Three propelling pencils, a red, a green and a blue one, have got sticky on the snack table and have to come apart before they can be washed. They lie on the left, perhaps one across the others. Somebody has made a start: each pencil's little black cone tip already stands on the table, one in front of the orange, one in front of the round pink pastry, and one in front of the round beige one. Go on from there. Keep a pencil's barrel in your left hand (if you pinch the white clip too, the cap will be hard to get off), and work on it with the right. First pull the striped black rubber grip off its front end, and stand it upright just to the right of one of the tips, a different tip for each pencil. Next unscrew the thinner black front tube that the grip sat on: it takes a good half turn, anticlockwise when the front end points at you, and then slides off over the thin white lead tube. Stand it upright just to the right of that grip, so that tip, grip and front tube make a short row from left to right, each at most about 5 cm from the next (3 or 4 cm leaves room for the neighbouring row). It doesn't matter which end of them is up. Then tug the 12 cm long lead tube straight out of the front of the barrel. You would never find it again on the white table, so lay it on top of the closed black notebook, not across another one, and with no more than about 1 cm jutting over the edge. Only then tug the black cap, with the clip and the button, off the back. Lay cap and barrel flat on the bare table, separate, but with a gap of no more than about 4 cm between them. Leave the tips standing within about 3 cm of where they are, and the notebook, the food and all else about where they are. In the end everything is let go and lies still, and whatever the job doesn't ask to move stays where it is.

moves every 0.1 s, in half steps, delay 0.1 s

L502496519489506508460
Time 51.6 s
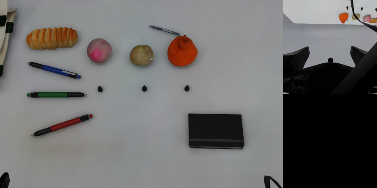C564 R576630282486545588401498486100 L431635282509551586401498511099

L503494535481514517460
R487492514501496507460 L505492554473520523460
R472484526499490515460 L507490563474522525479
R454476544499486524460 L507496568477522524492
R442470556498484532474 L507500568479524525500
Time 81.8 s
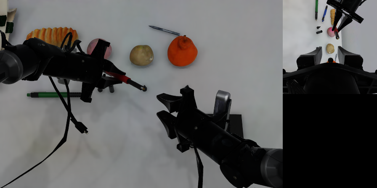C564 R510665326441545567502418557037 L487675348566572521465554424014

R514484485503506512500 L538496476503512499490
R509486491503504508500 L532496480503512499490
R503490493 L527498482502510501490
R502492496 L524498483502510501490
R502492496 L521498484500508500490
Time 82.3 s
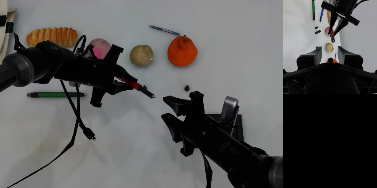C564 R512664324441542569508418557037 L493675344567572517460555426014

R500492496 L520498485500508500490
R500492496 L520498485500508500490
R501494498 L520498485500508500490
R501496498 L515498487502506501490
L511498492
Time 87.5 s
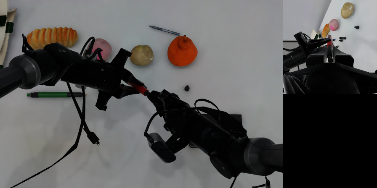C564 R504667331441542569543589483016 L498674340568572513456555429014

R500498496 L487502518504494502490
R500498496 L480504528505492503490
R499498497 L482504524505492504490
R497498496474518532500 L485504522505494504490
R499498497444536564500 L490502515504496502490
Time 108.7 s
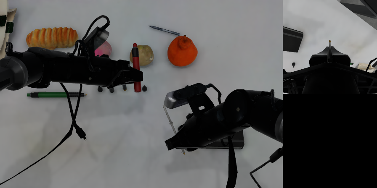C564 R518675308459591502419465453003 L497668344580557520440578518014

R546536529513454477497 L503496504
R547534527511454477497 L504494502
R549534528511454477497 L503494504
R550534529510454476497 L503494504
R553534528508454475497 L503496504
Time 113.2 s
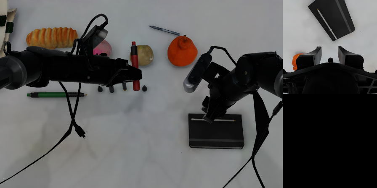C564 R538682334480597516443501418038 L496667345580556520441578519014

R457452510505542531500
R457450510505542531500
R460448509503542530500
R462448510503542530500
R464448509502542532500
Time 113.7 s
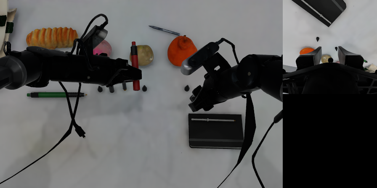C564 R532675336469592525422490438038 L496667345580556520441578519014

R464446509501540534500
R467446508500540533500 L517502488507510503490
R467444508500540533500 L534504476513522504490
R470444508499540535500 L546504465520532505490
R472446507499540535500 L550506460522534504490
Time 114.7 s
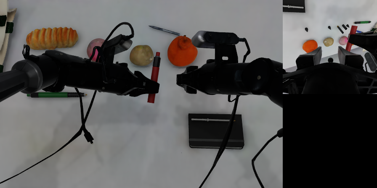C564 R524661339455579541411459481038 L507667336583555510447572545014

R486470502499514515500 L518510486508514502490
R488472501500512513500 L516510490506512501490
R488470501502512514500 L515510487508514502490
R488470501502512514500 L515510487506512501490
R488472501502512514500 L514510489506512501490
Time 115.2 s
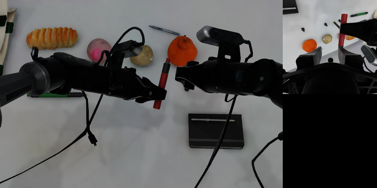C564 R523657339453576545413451491038 L510667333583555506451569554014

R488472501500512513500 L514510489505512503490
R490474502501508512500 L512510493504510502490
R491478500502504510500 L509508495504506502490
R491480500504502506500 L504510497
R492482498 L500510500
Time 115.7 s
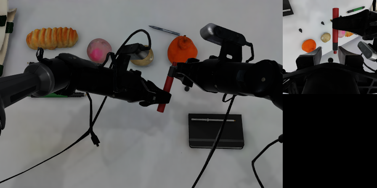C564 R522656340451574546416446497038 L513667331583555503454567559014

R494484499 L499510502
R494486499 L499510502
R496488500 L499510502
R496492500 L499510502
R497496501 L499508502
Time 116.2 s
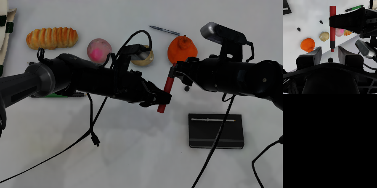C564 R521654340450573548416445496038 L513668331583555503454566559014

L499504502
hold
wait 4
R488510512
R476522522
R471534528
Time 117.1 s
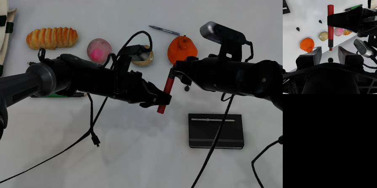C564 R520654340450572548417445496039 L513669331583556502454566559014

R472540526
R482530518
R487520514
R490516511
R492512507
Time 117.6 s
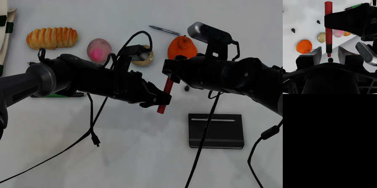C564 R516659344450572548417444496039 L513669331583556502454566559014

R496510505
R498508504
R499508502
R499508502499496497461
R500506500499498497461
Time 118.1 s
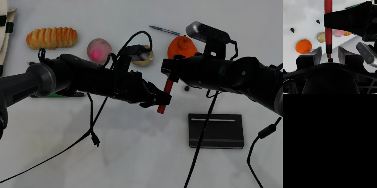C564 R515660345450572548417445496031 L513669331583556502454566559014

R498504499500498500476
R499502497500498500487
R499502497500498500487
R499502497498500499487
R501494507503500499490
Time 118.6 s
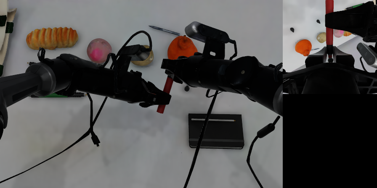C564 R515660345450572548417445495014 L513669331583556503454566559014

R503486517504502500490
R506478525509500500490
R505470531512502499490
R507474528510502498490 L502500496
R506476525509504500490 L502502492
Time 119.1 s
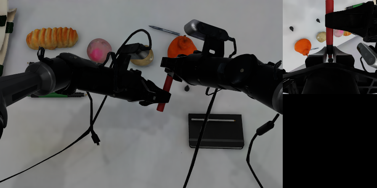C564 R515660346450572548416446494014 L513668332583556504453566559014

R507476523508504502490 L502502492
R507478521508504502490 L502502492
R507478521508504502490 L502502492
R507478521511504501490 L502502492
R507478521508504502490 L502502492
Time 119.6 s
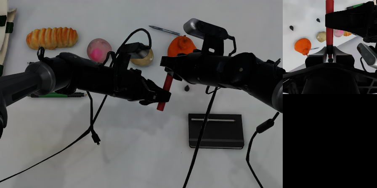C564 R515660347450572548416446494014 L513668332583555504453566559014

R506480519508504502490 L502502492
R506480519508504502490 L502502492
R507484517508504502490 L500504491
R506484516506504501490 L500504491
R506486514506504501490 L500504491
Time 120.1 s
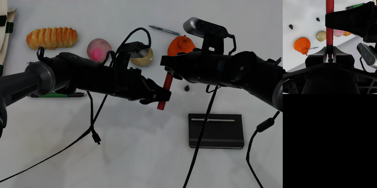C564 R515659347450572548416446493014 L513668332583555505453566559014

R506488514506506501490 L500504491
R503492508 L502506492
R490520475491494500490 L501494512
R484542459481490498490 L496490527504492497490
R486540460484490497490 L496490527504492497490
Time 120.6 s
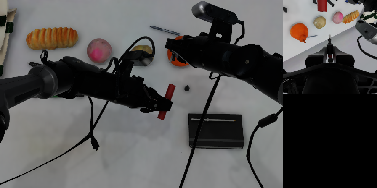C564 R518652354452565559416445493014 L513670327583556499455567560014

R488532470486492497490 L497490525503494499490
R494522481492494498490 L498492521
R497512492 L497496514
R499508497 L497502505
L497504501
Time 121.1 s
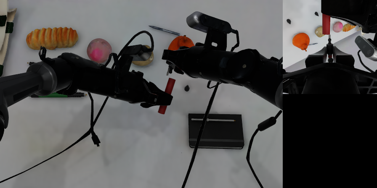C564 R516656349451570552416446493014 L513668330583555501455566560014

hold
hold
hold
hold
L498516481492504507490
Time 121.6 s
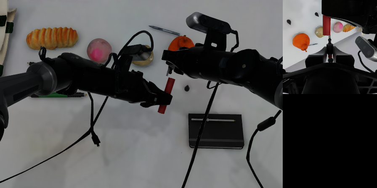C564 R516657349450570552416446493014 L513668330583556502454566559014

L497530465483506516490
R506492519498500499490 L493544450476506526490
R513484537496500500490 L491552440471508533490
R508506533482504500490 L489554439474508536490
R504530520470506501490 L484554441475506539490
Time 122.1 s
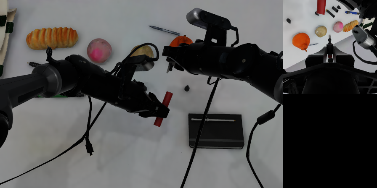C564 R516656352450571550416445494014 L511675323574566491446567551014

R499554502461508499490 L478552449478504541490
R502564492457508497490 L473552456482500542490
R507562490458512495490 L466550464485498544490
R512560493461514494490 L465548467489496546490
R517556493461516492490 L462544477493494546490
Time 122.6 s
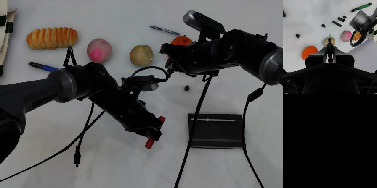C564 R516668352454583532416448513014 L505686313552582479428556541014

R519552494464516491490 L461542483497492547490
R517532497477512493490 L461540494502488546490
R513512502489506495490 L462538501507486546490
R509498504 L462534510512486544490
R505492507 L464532518518484542490
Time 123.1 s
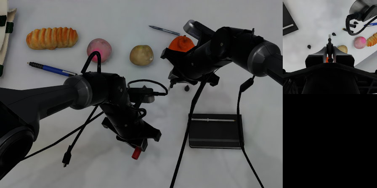C564 R518677350460590519415456528014 L497694310525595479411531534014

R504494506 L468532529524484538490
R504494506 L473536533527484535490
R505494504 L482548529525488526490
R504496502 L491560522519492516490
L497544514512496508490
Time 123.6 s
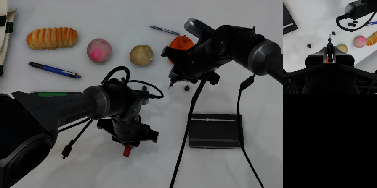C564 R519677350461590520415456529014 L490703315501600494403503525014

L500524504505500503490
L502512501
L504512497
L502516496
L502516496
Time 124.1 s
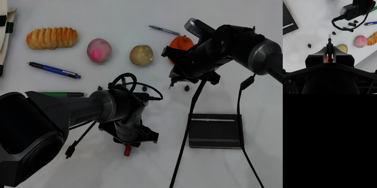C564 R519677350461590519415456529014 L490708316499600497403500524014

L500512496
L500508496
L500504496502504501514
L500504496502504501514
L500504496502502501511
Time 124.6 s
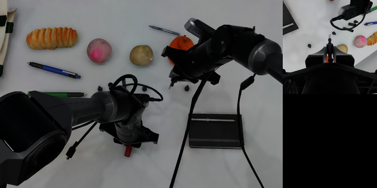C564 R519677350461590519415456529014 L490709317500600497403500524021

L500504496
L500502496
hold
L500474500
L499448502
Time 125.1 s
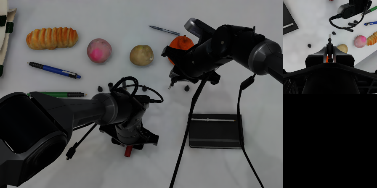C564 R519677350461590520415456529014 L490709316499600498403500525027

L488436516500484500517
L478432532500468500517
L470450543500456500509
L462462551500450500500
R486512487495498497490 L458474551500448500500
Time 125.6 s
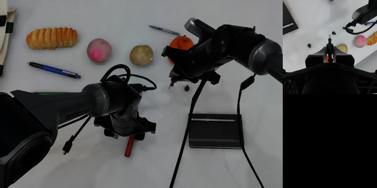C564 R519676350461590520415456529014 L487701320499600498400500510044

R473522473488496497490 L458480551501448498500
R457534455482492491490 L459482547501452498500
R447548439476490486490 L464484542501456498500
R453552437476490486490 L469486536500464500500
R458554435477492482490 L468488533500466500500
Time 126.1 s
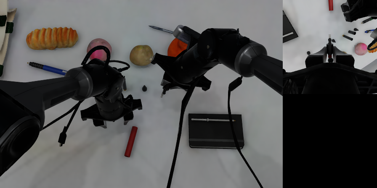C564 R513680344464593511412462529014 L480699328500600498403500477044

R458554431476492480490 L466490533500464500500
R463550435478494481490 L465494530500466500500
R467552431479494479490 L464496529497464501500
R469556427478492476490 L461496530497464501500
R473552431481494475490 L463496526497466501500
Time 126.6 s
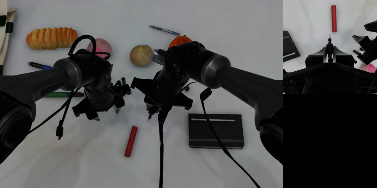C564 R504688332475597497407477529014 L474699334501600499410501456044

R480558435484494474490 L461496526499466502500
R486566433484496472490 L458496526499464502500
R487566440488496474490 L461496526497466501500
R495570455491498482490 L455496529497460501500
R499574470494498488490 L448496530497456501500
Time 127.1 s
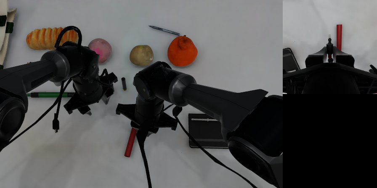C564 R499698320491599487404494526014 L467699339501600499423500436044

R503554486496500494490 L442496532500450500500
R503536493 L439496530500450500500
R503526493 L439496530499448502500
R503524493 L436496531499448502500
R503528493 L435496529497448501500
